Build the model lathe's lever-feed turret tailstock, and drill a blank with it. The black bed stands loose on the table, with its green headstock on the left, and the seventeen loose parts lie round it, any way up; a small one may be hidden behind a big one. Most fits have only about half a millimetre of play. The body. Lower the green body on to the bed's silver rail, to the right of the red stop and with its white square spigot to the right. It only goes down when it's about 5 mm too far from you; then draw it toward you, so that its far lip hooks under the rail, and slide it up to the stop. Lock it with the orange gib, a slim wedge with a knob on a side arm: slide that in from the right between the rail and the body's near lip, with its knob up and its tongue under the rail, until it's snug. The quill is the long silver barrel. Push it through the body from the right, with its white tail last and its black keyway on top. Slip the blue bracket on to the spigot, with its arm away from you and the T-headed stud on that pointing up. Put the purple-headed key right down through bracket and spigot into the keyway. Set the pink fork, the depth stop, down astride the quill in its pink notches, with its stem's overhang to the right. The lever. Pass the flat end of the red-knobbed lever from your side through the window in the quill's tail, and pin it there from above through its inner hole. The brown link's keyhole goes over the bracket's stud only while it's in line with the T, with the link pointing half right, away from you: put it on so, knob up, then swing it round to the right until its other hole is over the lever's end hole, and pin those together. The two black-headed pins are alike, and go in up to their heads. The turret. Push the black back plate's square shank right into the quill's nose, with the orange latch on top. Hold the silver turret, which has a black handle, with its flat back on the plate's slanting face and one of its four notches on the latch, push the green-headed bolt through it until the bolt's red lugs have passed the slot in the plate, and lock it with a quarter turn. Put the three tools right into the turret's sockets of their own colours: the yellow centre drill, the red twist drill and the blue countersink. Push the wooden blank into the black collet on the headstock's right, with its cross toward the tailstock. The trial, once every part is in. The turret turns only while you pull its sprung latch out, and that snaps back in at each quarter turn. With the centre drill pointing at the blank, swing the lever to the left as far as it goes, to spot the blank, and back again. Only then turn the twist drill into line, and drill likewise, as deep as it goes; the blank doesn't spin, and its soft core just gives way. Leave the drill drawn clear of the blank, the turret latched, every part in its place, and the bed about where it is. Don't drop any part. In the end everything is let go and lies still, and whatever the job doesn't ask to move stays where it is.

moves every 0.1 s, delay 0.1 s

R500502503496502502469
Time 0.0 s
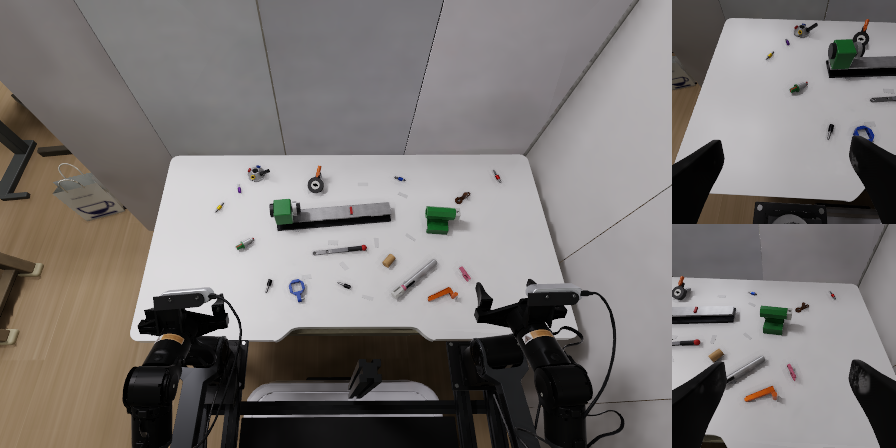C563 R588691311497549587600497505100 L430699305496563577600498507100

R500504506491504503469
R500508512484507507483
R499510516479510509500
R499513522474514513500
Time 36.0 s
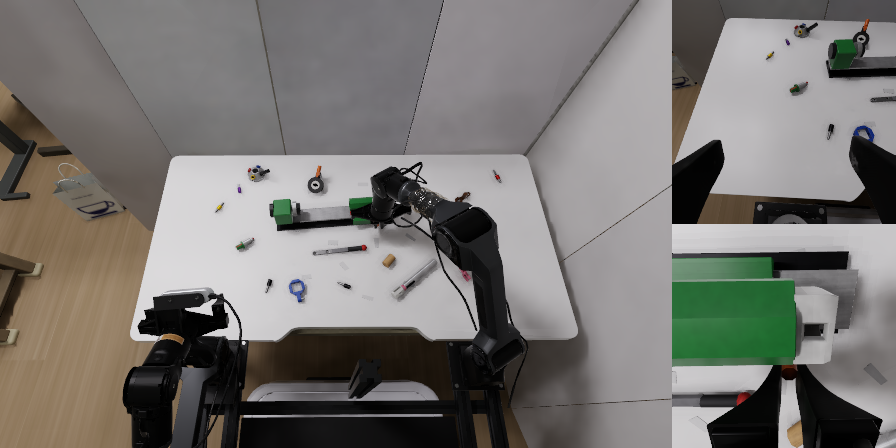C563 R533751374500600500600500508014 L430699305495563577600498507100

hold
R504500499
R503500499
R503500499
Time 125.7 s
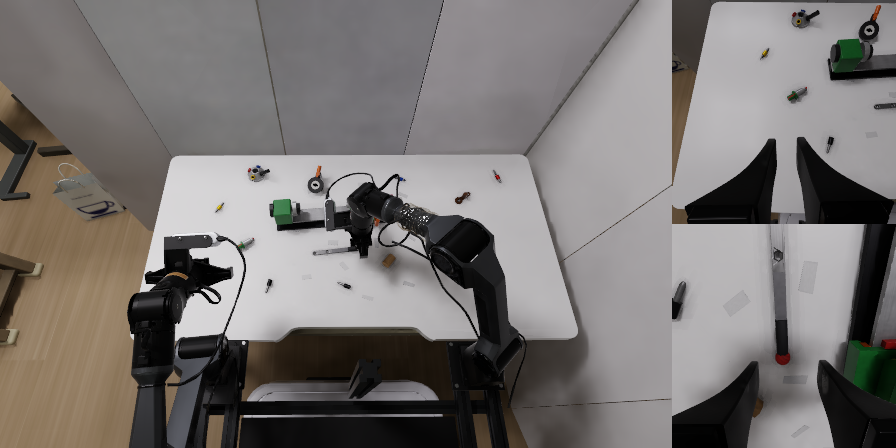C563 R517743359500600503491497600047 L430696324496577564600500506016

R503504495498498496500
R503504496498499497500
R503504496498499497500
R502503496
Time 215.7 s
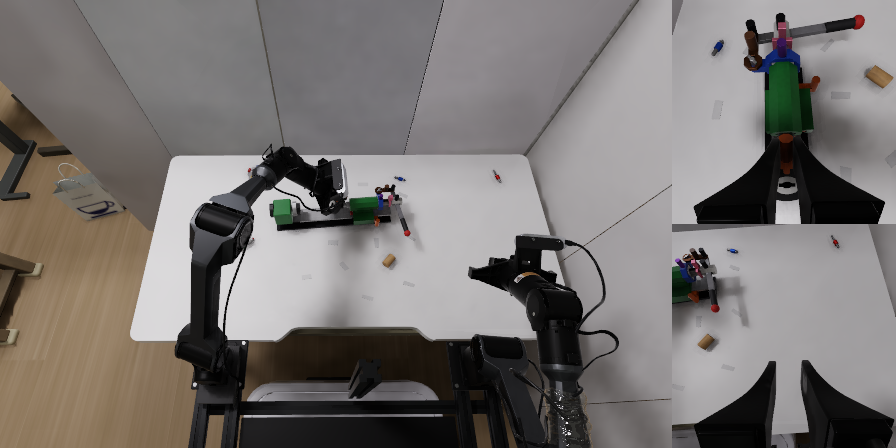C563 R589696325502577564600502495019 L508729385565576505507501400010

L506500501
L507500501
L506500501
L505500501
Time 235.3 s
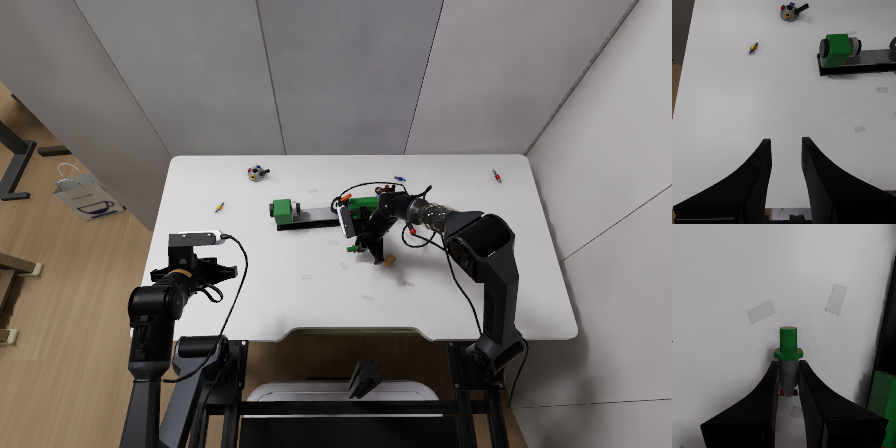C563 R518749355469595493476499597015 L434696324502579561600496503023

R502517497500493498490 L493498502502499504500
R502510498499497499490 L496498503501500503500
R502505497 L498498503
R502502498 L497498503
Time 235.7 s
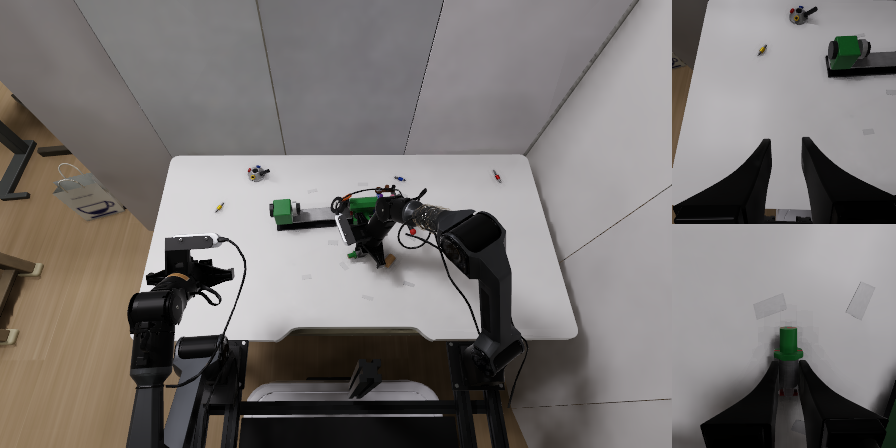C563 R519755354472595490466500594015 L431696323497578563600499506023

R501501498 L497498503
R501501498 L498498503
R501501498 L499499502
R501501498 L499499502
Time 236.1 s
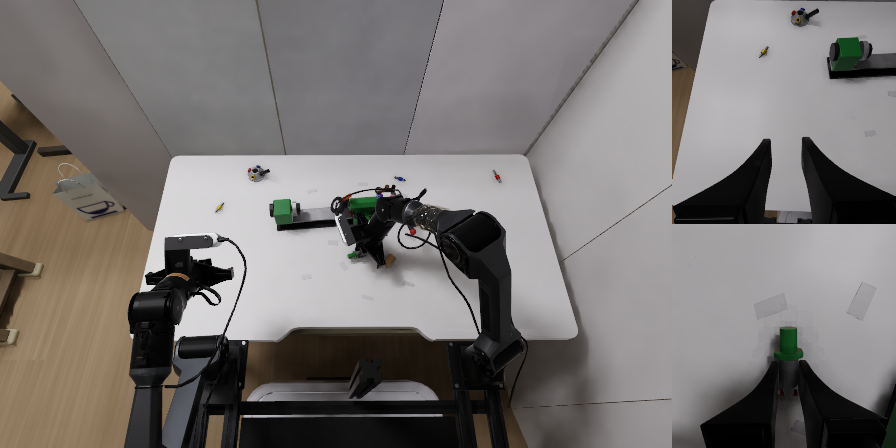C563 R519755353472595490465500594015 L431696324497577564600500506023

R501501499
hold
hold
hold
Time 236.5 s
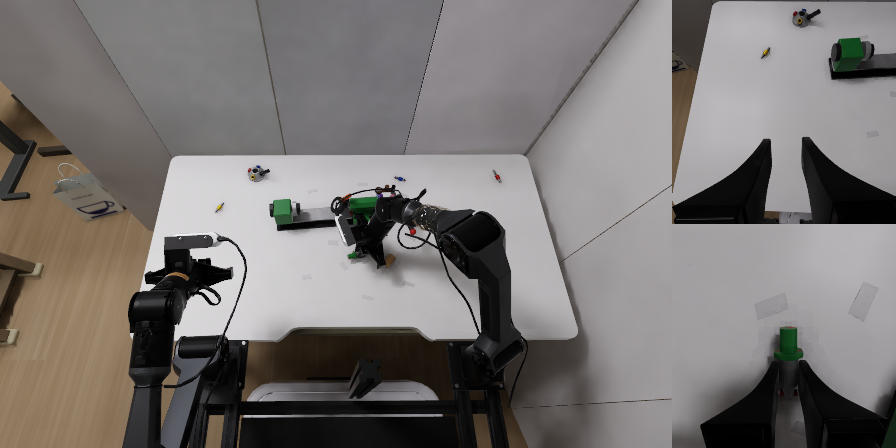C563 R519755353472595489465500594015 L430696324496577564600500506024

R501501500
R501503501
R501505501
R501506500
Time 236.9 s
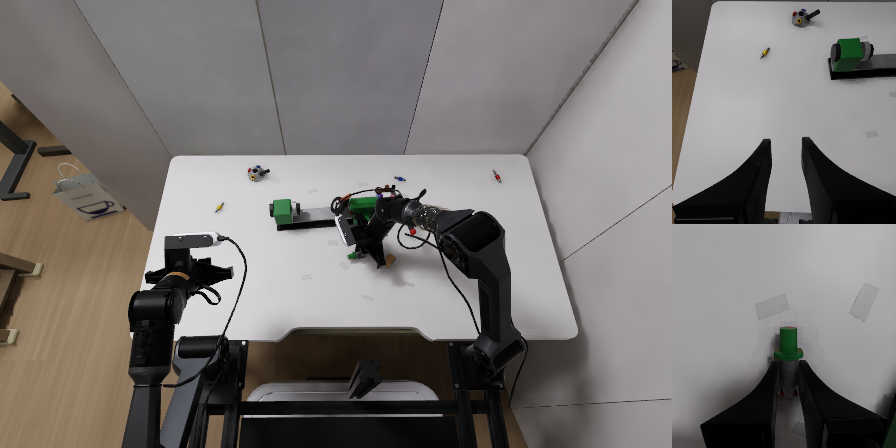C563 R519755353472595489465501594015 L431696324496577564600500506024

R500505499
R500503500
R501502500
R501502499
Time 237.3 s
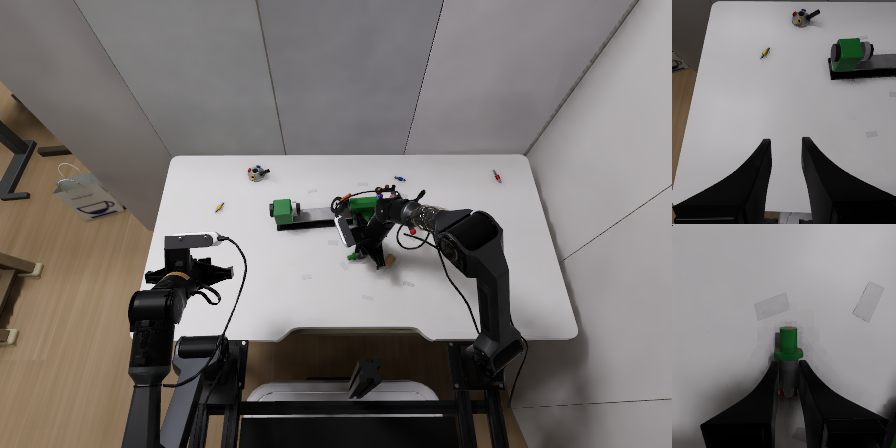C563 R518757353472595489465501594015 L431696324496577564600500506024

hold
hold
R501501499
R501501499
R501501499
R501501499
hold
hold
hold
R500500500
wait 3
R500500500500500500515
R500500501500500500515
R500499501500500500511
hold
R499498502
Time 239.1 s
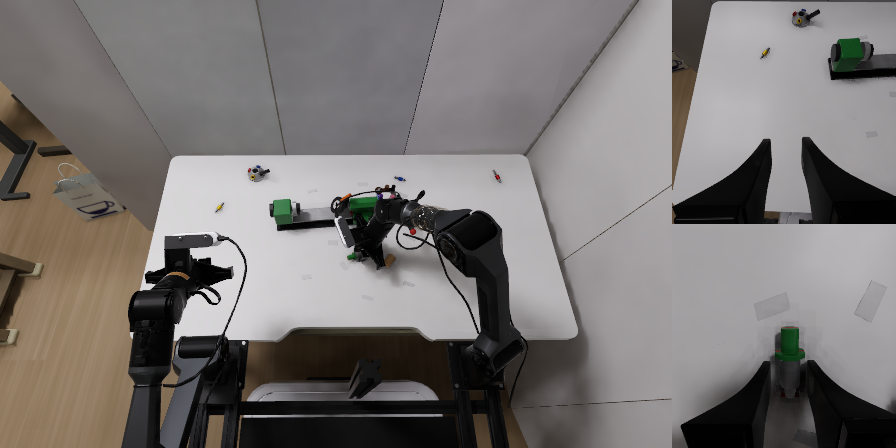C563 R518757353472595489465501594028 L431696324496577564600500506024

R499498502
R499498502
R499498502
R499498501
R499498501
R499498501
R500498501
R500499501
R499499501
hold
R502490502
R505482503
R508466503500501500500
R510455501498503499500
R506463498494516497500
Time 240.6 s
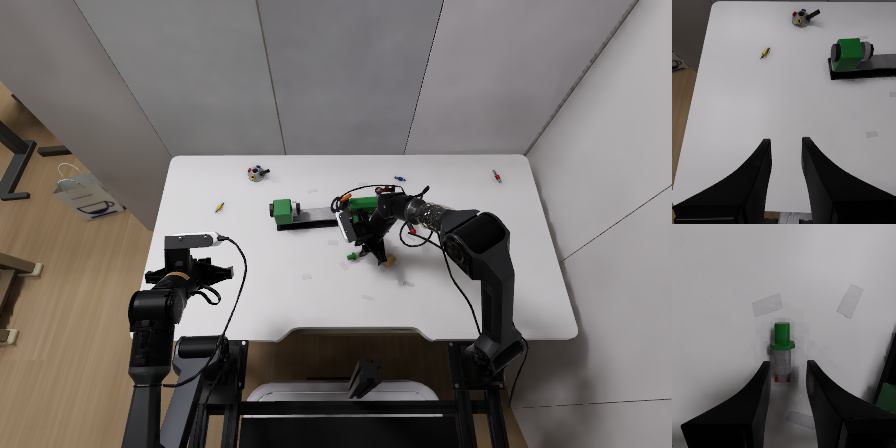C563 R519752355471595490465499594028 L431696324496577564600500506024

R502475496490528496500
R500489495487537494519
R498494495486539494519
R496495494487539494509
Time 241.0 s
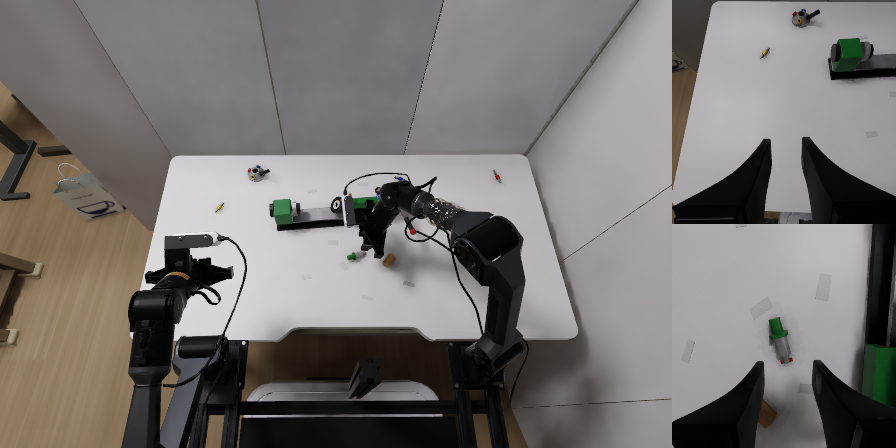C563 R520741356472596491490506599038 L431696324496577564600500506024

R495496493487539494500
R495496493488540494500
R495496494488540494500
R495497495489540494500
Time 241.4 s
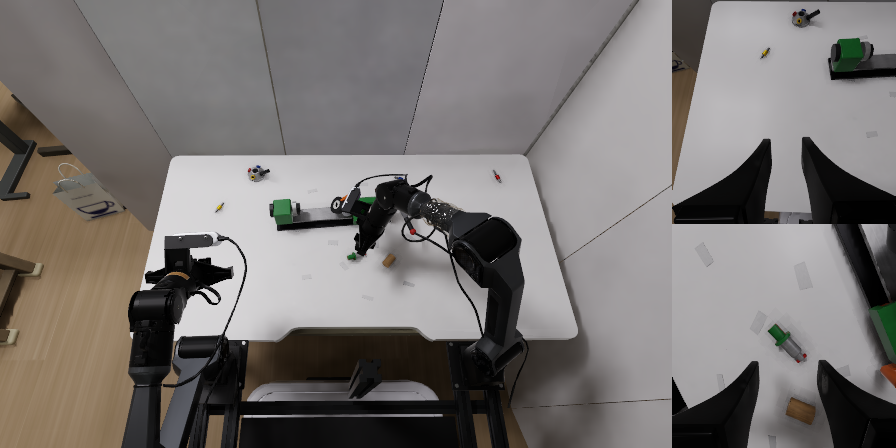C563 R519739355475596491535518592046 L431696324496577564600500506024

R495497495489540494500
R496498494489540494500
R496498494490540494500
R496498495490540494500
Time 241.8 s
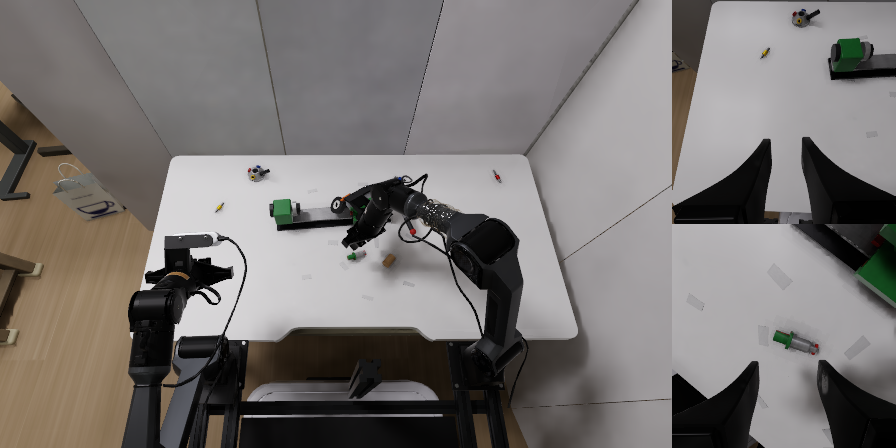C563 R517738354477597492577523559046 L431696324496577564600500506024

R495498495491540494500
R495499495491540495500
R496500494491540495500
R496500495491540495500
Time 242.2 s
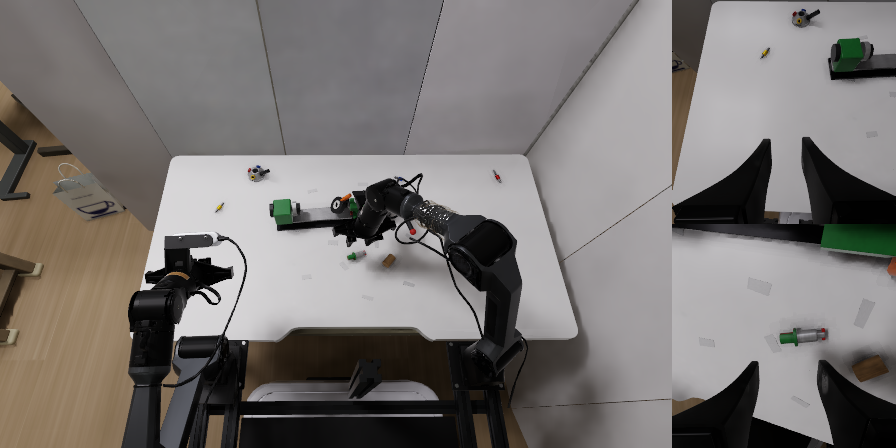C563 R516737353479598493596522515046 L431696324496577564600500506024

R496500495491540494500
R496500495492541494500
R496502494492541494500
R496504494492541495500
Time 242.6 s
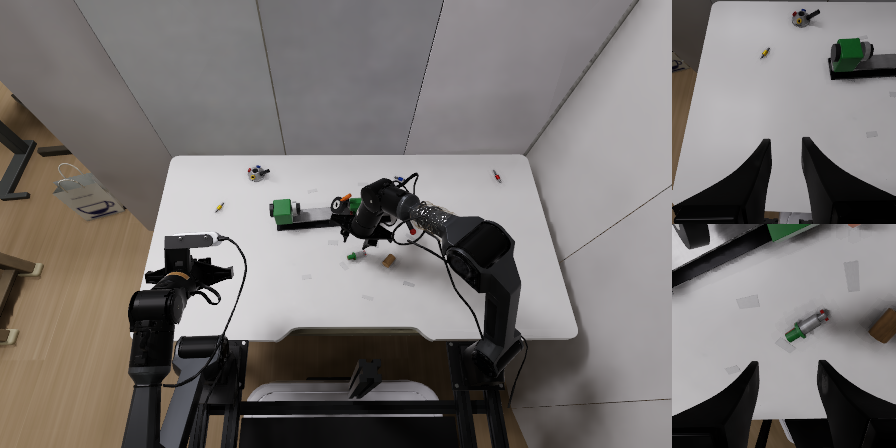C563 R514735353481598495593516468046 L431696324496577564600500506024

R496504494492541495500
R497505494492541495500
R497506494492541494500
R498508494493536495500
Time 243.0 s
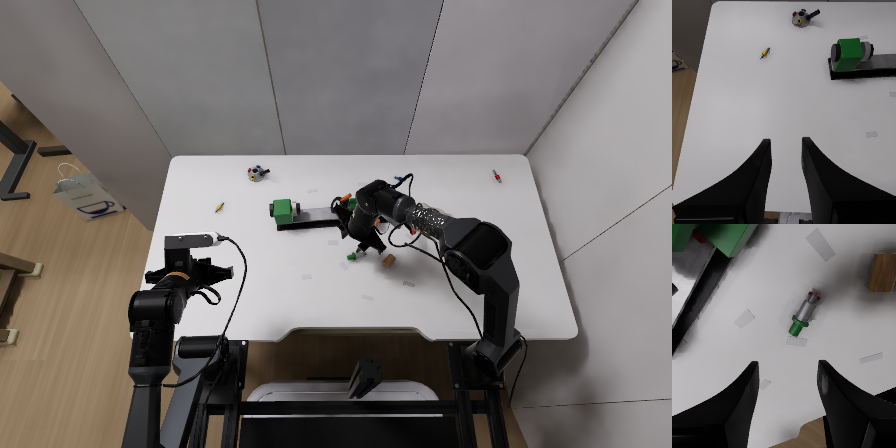C563 R513735353483599497569509428046 L431696324496577564600500506024

R498509494494532495500
R499514495496524496500
R499518495497517497500
R499520496498509498500
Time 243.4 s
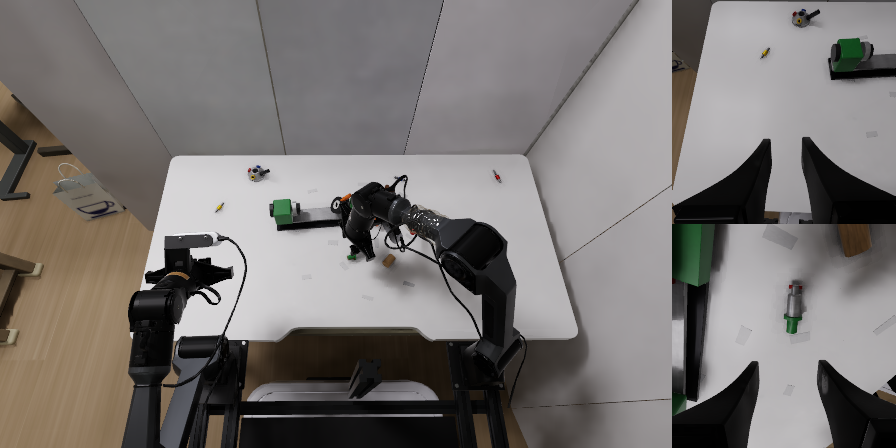C563 R512737352486599497540503408046 L431696324496577564600500506024

R500521496498504498500
R501517495
R502512495
R502509495
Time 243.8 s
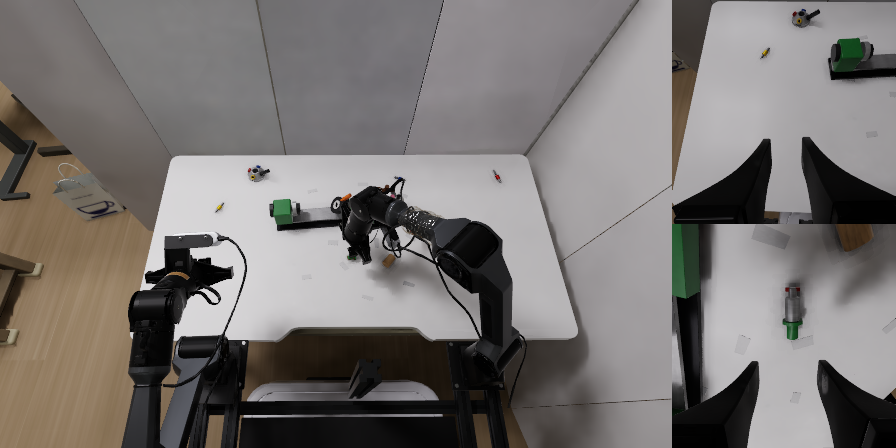C563 R512740352486599498534502406046 L431696324496577564600500506024

R502508495
R502508495
R502508495
R501507495
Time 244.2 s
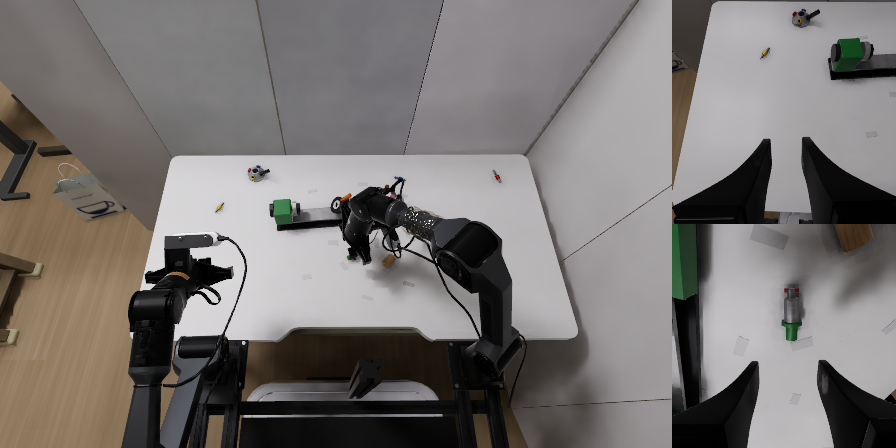C563 R512741352487599497534502406046 L431696324496577564600500506024

R500504497
hold
hold
hold
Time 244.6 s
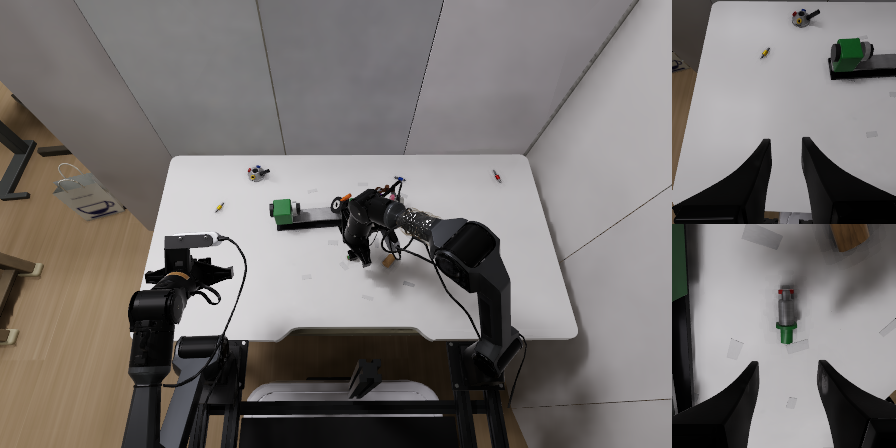C563 R512742351488599496535500406046 L431696324496577564600500506024

hold
R500504500500500500482
R499508500500499500482
R498515500500499500491
R497520500
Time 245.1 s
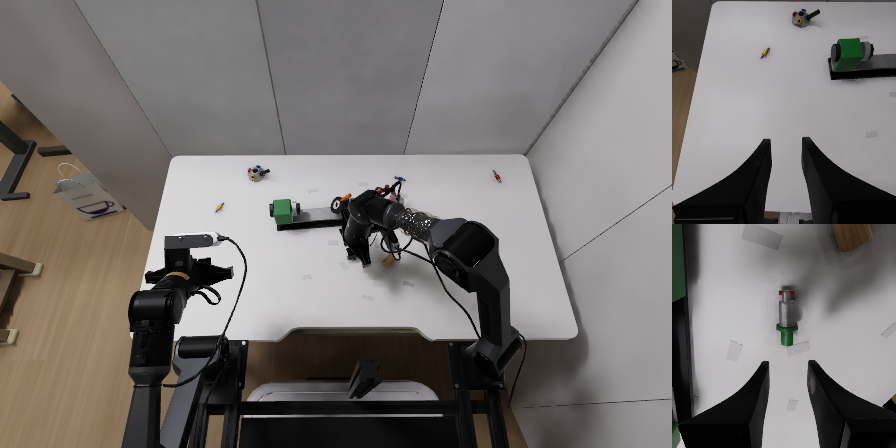C563 R512744351488599496534500406030 L431696324496577564600500506024

R497522499
R496523499
R497520499
R497516499
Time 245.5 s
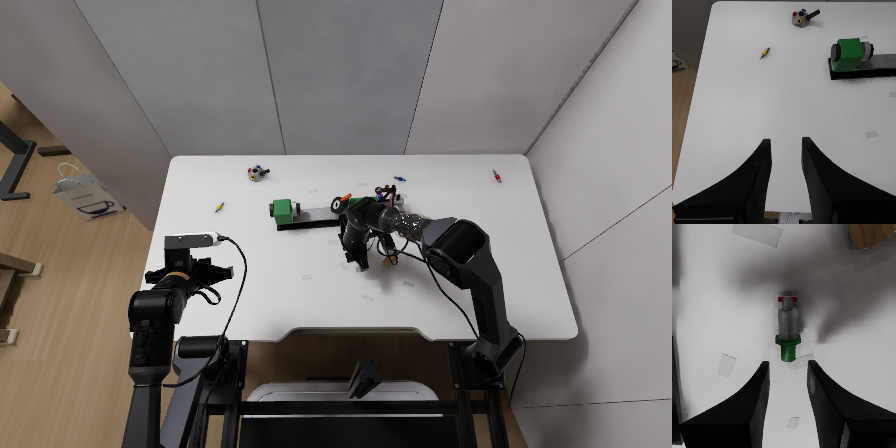C563 R511751351489599496534500406030 L431696324496577564600500506024

R497511499
R497507499
R498504499
R499502499
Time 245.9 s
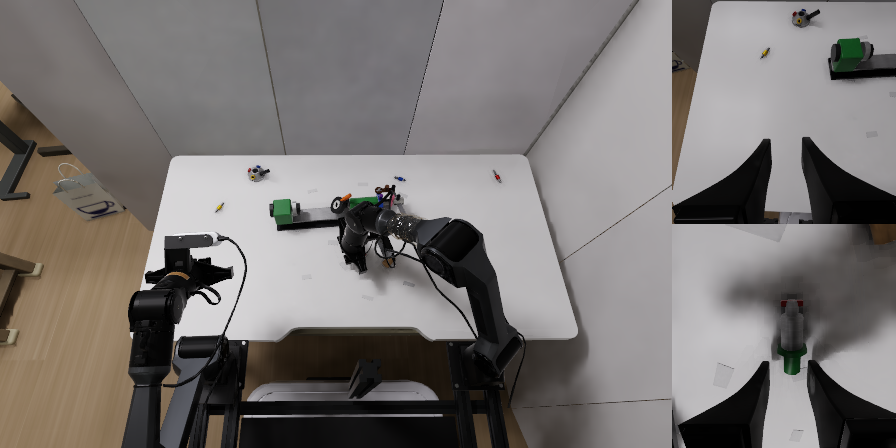C563 R510755351488599497534501406030 L431696324496577564600500506024

hold
hold
hold
R500500499499499500470
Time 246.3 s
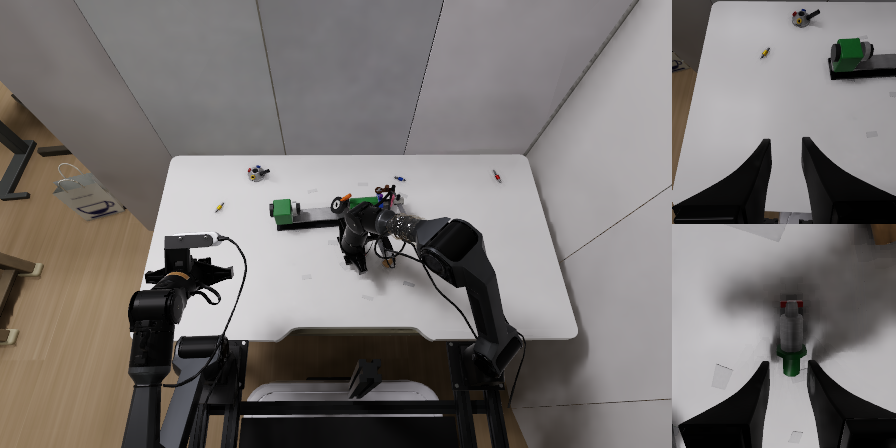C563 R511755351488599497535501406030 L431696324496577564600500506024

R499500499499500500470
R499500499499500500486
R499499500500500500488
R500499500500500500488
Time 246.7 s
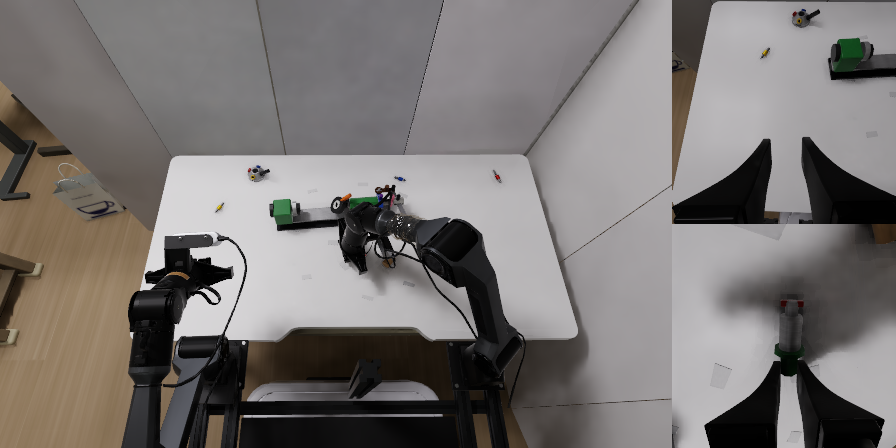C563 R510756351488599497535501406012 L431696324496577564600500506024

R500500500500500500488
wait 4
R500491500 L501503505497503501521
R500482500 L503505510493505503521
R512472496501493500490 L506510521488510507512
R524463493502485500490 L509513529484513509500
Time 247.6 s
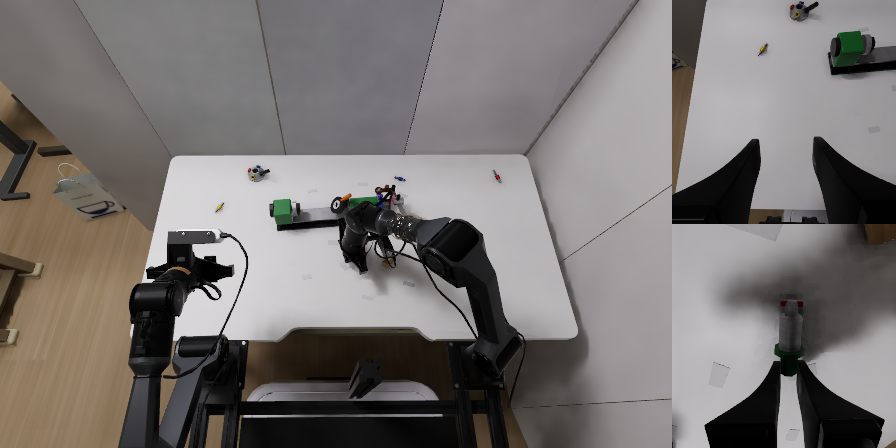C563 R511754350489599496536500407012 L431697326497580559600503502042

R541458487504476500490 L510519543481518514500
R554458483505470499490 L513523553479523517500
R561458482507468499490 L515527562481526519500
R562459482509467499490 L516529565483527520500
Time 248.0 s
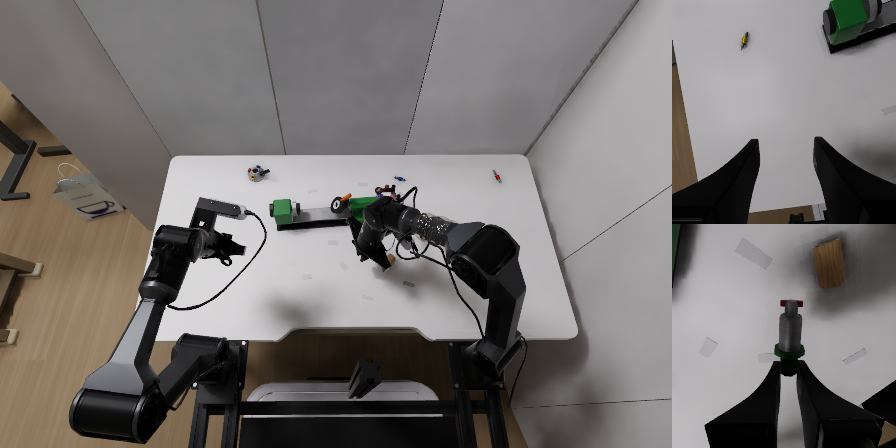C563 R520742346488599496555503417012 L434702338496591542598513483042

R563460482511468500490 L516531566487526519500
R563461481513468500490 L516529566491525518500
R563462481516470500490 L515528567494524517500
R563462481519471499490 L515528567496524517500
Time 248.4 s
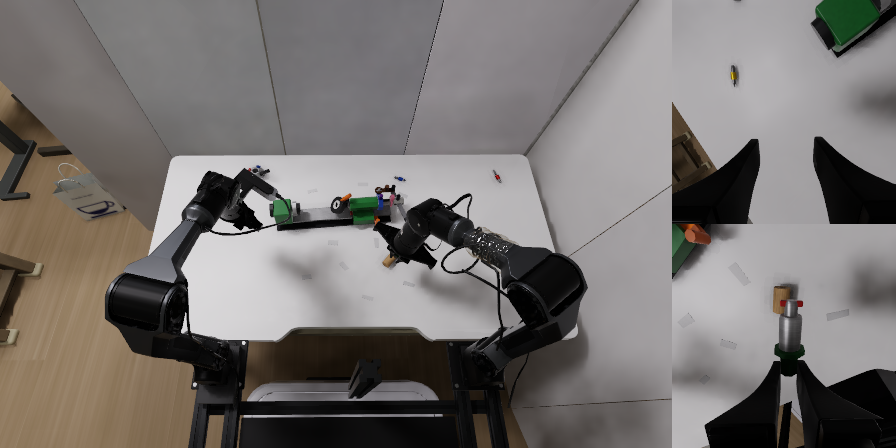C563 R540728340486599502581512443012 L439713361486595527584526451042

R563462482523474497490 L515527567498524516500
R563462481526477495490 L516527567499523515500
R563463481529481491490 L516527567501523515500
R563463481531484488490 L516527567502522515500
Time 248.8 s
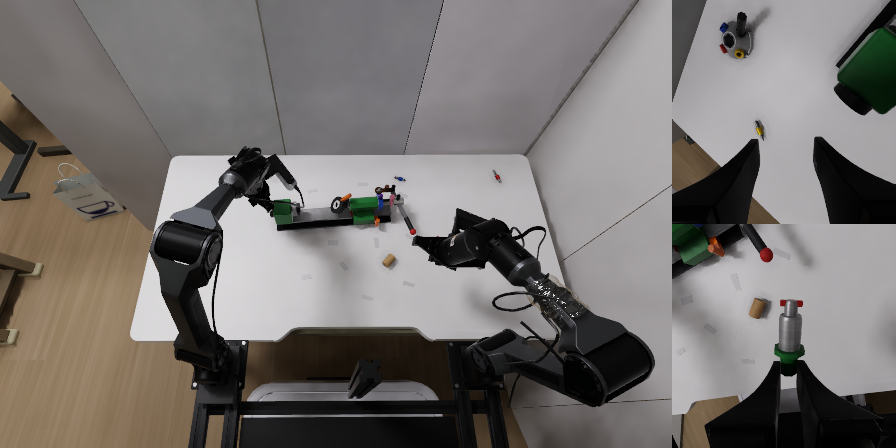C563 R562713332483595525595523477012 L445726388476593528559537428042

R557467484529490485490 L514524560503519513500
R550471486526493483490 L512520553503517512500
R539477488520497485490 L509514541503513509500
R533482491515499485490 L507510533503511508500
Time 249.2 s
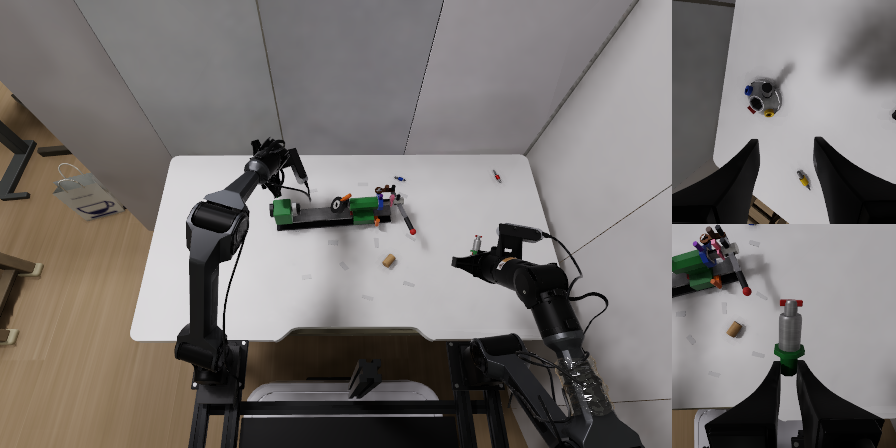C563 R581701327491584553599515494012 L449736408471588536537545419042

R522488493510500489490 L504506522503507505500
R515491495507501492490 L503503516502505504500
R509495497504501496490 L501499508501503502500
R505497499502501498490 L500497503
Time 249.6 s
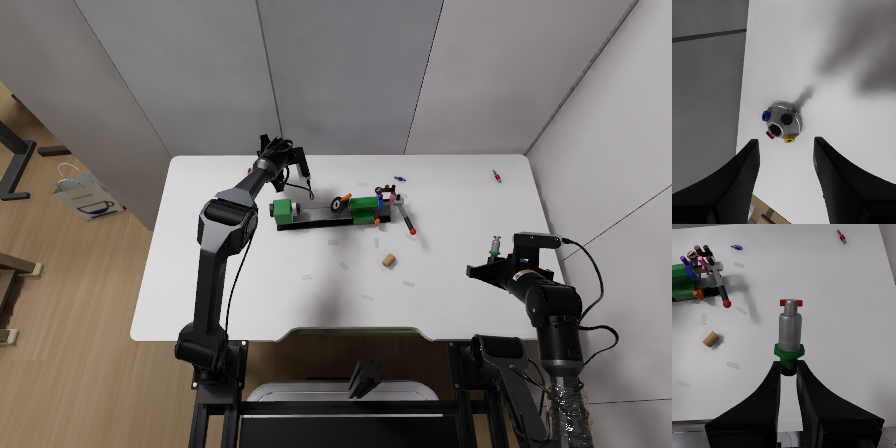C563 R588697325500578562600504496012 L451739416469586541527549417042

R503499500 L499496500
R502499500 L499496500
R502499500 L499497500
R502499500 L499496500
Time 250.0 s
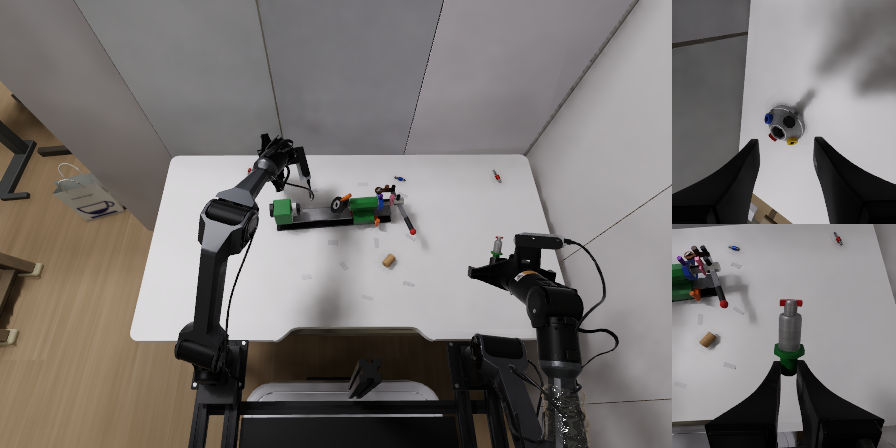C563 R588697325501578563600503496012 L451739416469586541526549417042

L499497500
L499497500
L499498499
L499498499
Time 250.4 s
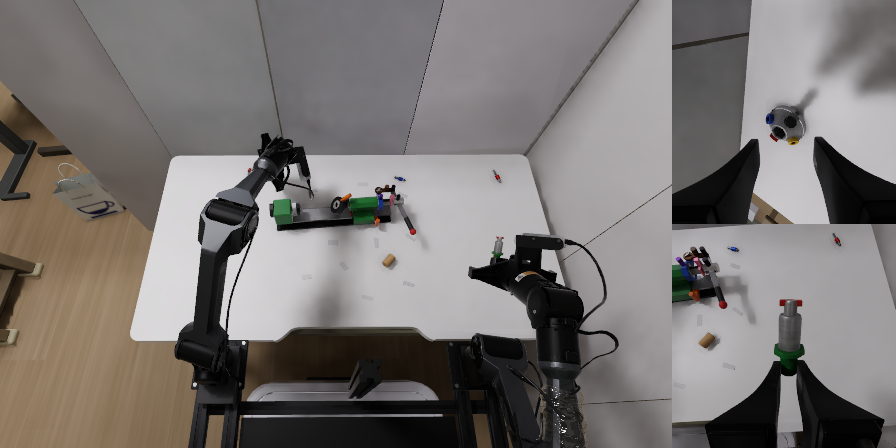C563 R589697325501578563600502495012 L451739417469586542526549417042

L499498499
L498502500500499501484
L497505502500499500484
L496512504501499500489
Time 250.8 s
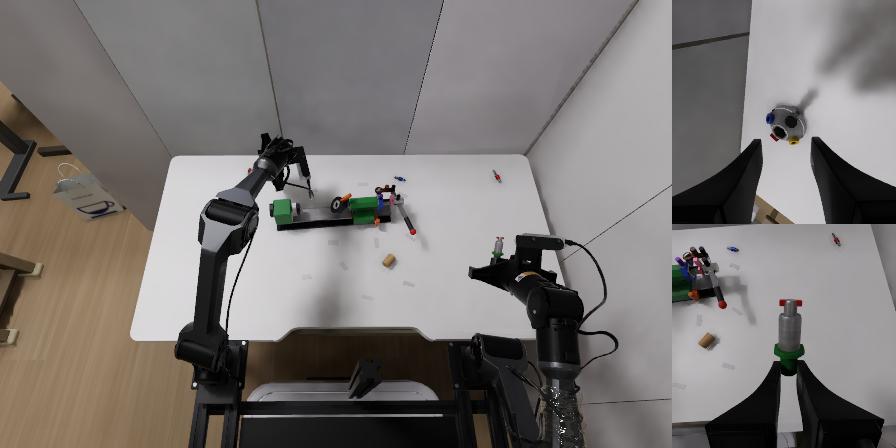C563 R589697325501578563600502495012 L451739417469585542525550417034

L494519506
L493524508
L493526509
L492522509
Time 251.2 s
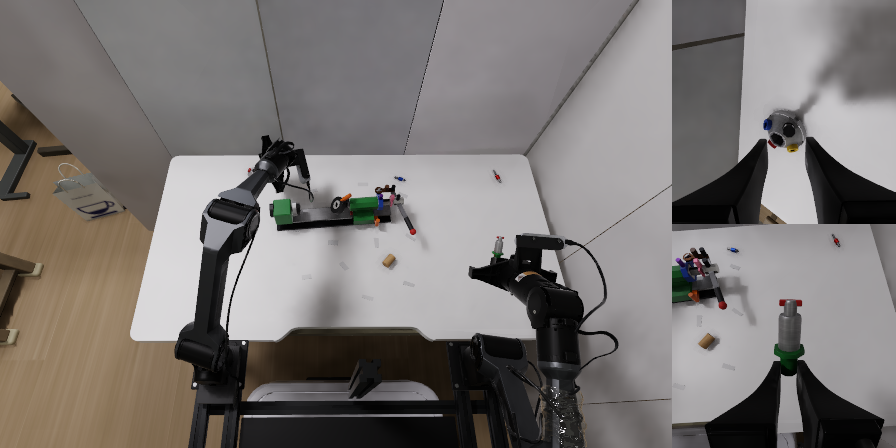C563 R589696325501577563600502495012 L450743418469585542525550417029

L493517508
L496512507
L497509506
L498507504
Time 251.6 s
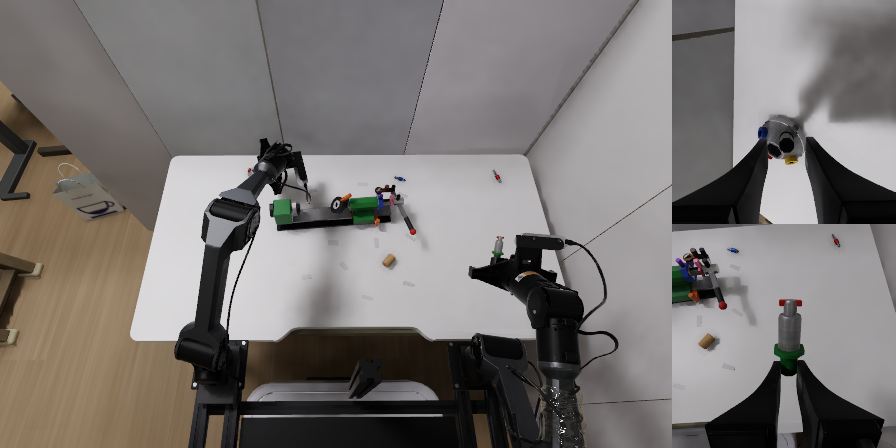C563 R589696325501577563600502495012 L448748420468585542525550417029

L498505503
L498504502
L498504502
L498504502
L499504502
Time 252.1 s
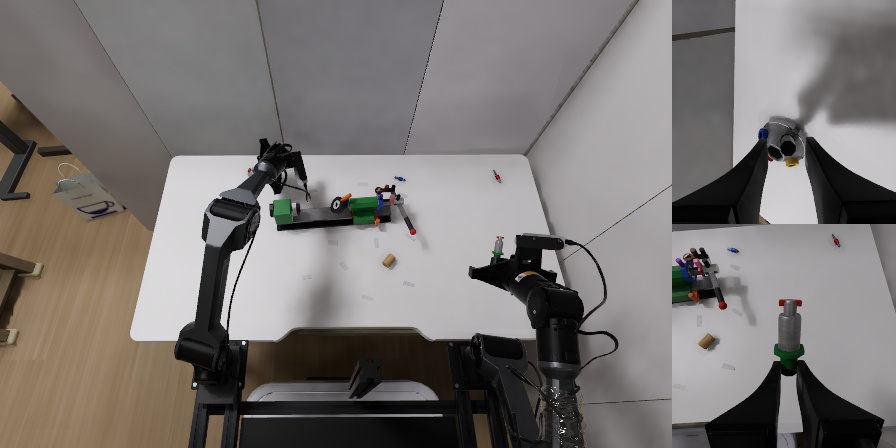C563 R589696325501577563600502495012 L448748420468585542525550417029

L499504501
L499503501
hold
hold
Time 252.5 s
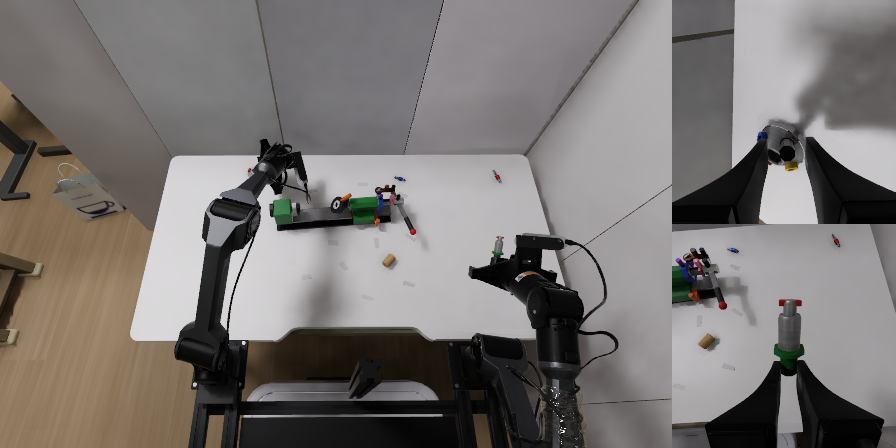C563 R589696325501577563600502495012 L448749421469585542526550417029

hold
hold
hold
L501499500500500500471
L501499500500500500471
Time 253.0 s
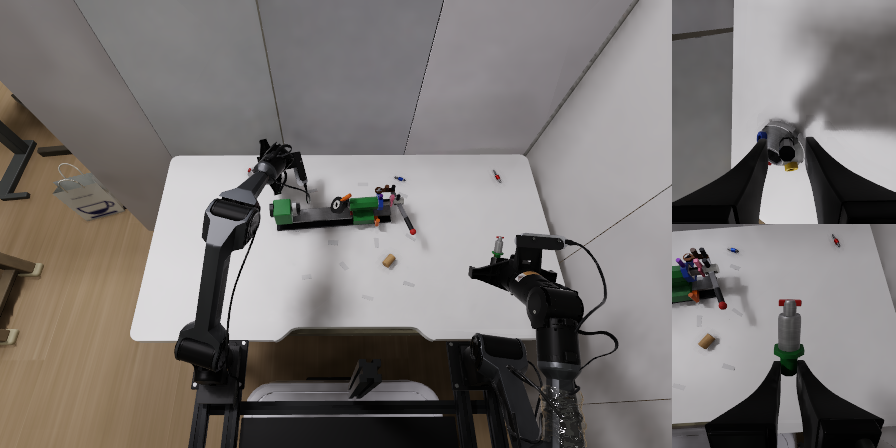C563 R589696325501577563600502495012 L448750421469585542526550417029

L500500500500500500484
L500500500500500500490
L500499500500500500490
L500500500500500500490
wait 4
R493501504497499503490
R486502508495498507490
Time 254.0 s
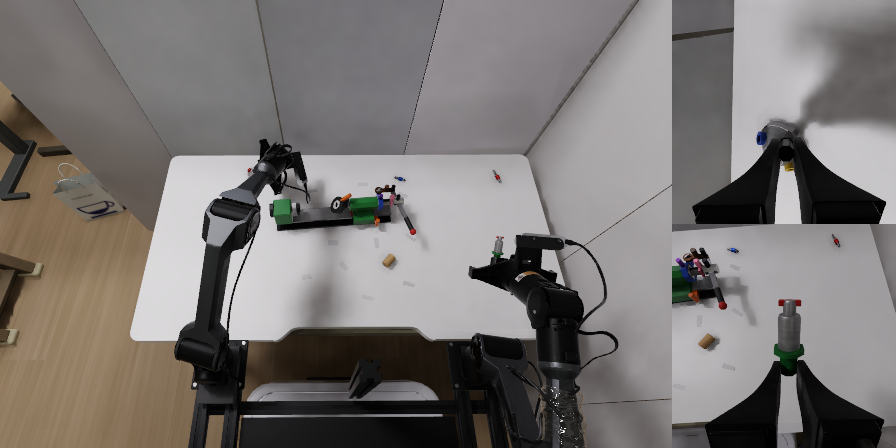C563 R588697325501577563600503495012 L448750421469585542526550418011

R473504515489499513490
R464504520485500517490
R450506526479504521490 L500491500
R442508529474506523490 L500482500
